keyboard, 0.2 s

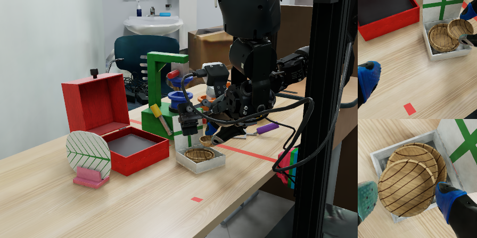R 78 397 946, -69 71 -15, -21 0 98, 51. L 52 299 798, -32 50 81, 93 0 37, 89. Camera 470, 0 34 94, 100 1 0

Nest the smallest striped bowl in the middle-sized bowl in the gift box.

R> a10 f4 s2 x7
